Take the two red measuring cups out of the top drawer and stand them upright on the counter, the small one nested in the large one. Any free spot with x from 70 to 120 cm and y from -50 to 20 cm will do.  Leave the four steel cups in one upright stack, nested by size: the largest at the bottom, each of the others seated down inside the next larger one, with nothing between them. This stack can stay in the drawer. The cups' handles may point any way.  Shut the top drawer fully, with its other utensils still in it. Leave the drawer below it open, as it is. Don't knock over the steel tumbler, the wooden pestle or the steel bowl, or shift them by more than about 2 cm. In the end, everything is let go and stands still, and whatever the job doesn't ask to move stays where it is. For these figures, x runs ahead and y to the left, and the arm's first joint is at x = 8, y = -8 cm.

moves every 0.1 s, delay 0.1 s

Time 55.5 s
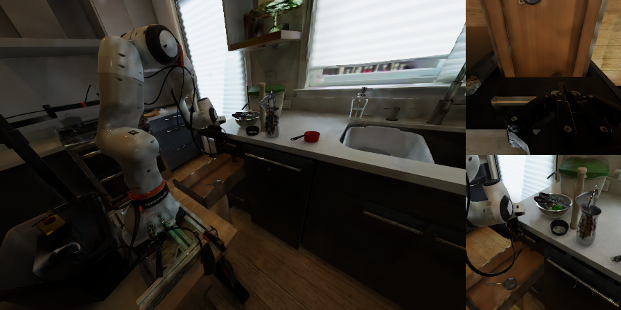C531 R465622491517597519425500566000e430479402

R505500509
R505499509
R505499509
R505498509
R505498509
R495494498501500500515
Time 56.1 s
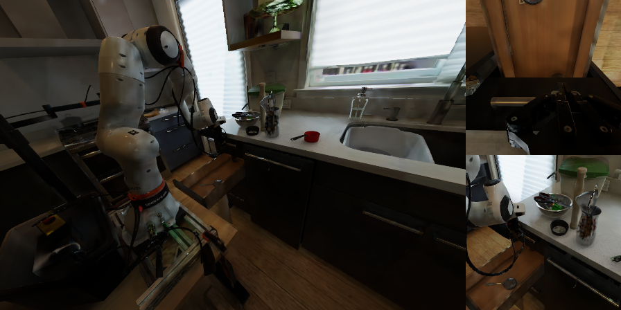C531 R465622492516597518425500566000e430479402

R486491487500500500515
R483490484500500500513
R473480473497500503540
R465472462493500507535
R461464453489500509540
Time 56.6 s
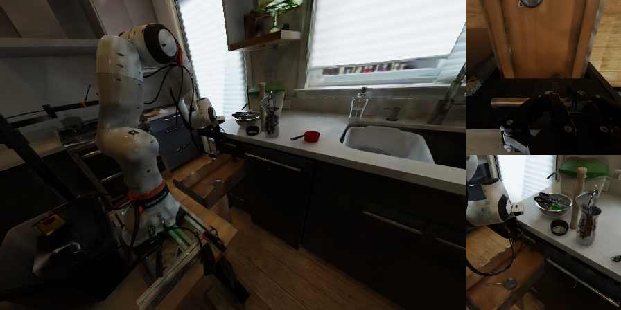C531 R459619488512598516425499566030e427476397

R461459448488499509540
R472468457491499506540
R481480466494499503540
R489492475496499501534
R493499480497499500526
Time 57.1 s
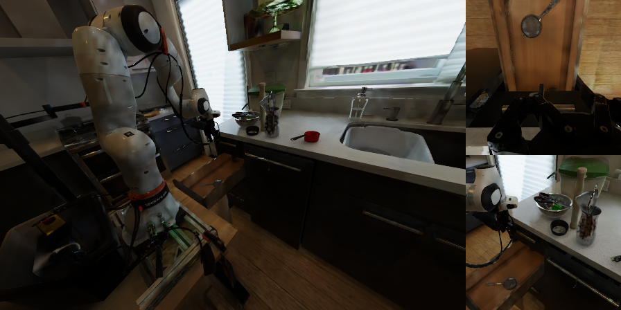C531 R452609481506599508425499566068e422470389

R494502484498500500517
R495501486498500500508
R495499488
R497497492
R498496496
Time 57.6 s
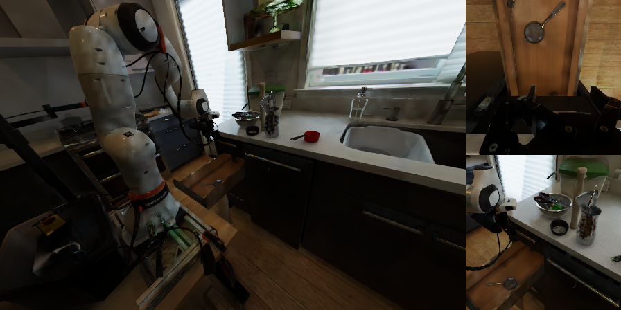C531 R451610477505600506425500566085e421469388

R500497498
hold
hold
R500502502
R500502502
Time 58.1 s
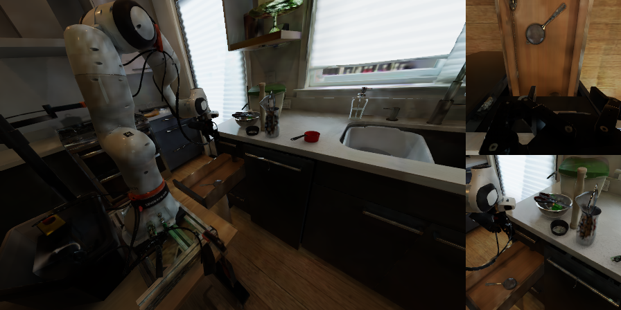C531 R451609476506600506425500566085e420469386

R500502502
R500502502
R500502502
R500502502
R500502502
R500502502
R500502502
R500502502
R500501502
R500501502
R501500502
R501500502
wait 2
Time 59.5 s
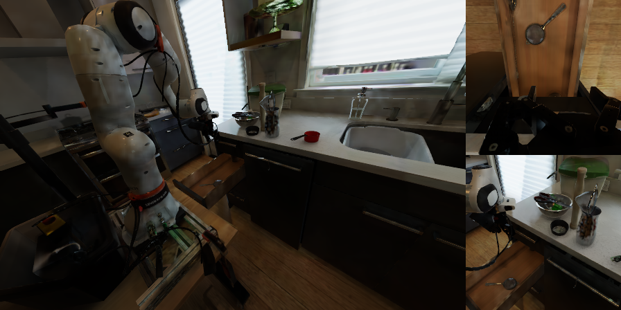C531 R451609476506600506425500566085e420469387

hold
hold
hold
hold
hold
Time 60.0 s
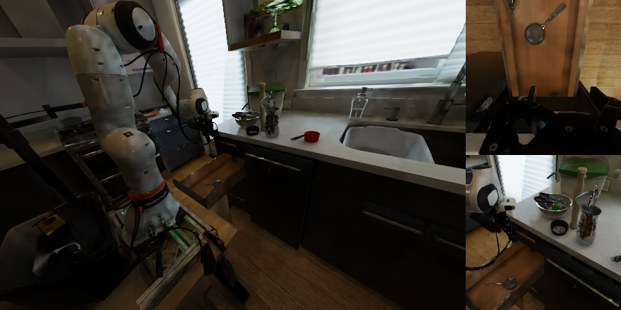C531 R451609477506600506425500566085e421469387

hold
hold
hold
hold
hold
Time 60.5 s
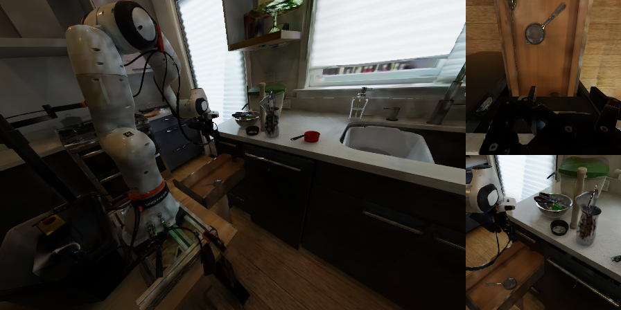C531 R451609477506600506425500566085e421469387

hold
hold
hold
hold
hold
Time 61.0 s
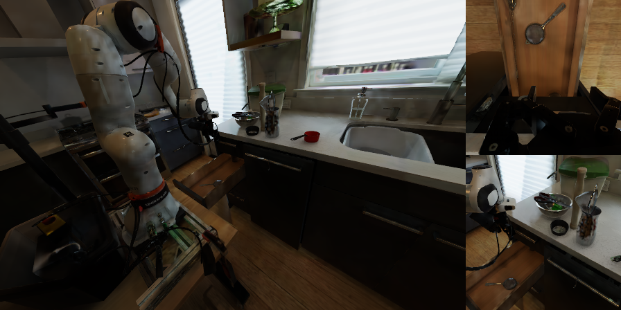C531 R451609477506600506425500566085e421469387

done
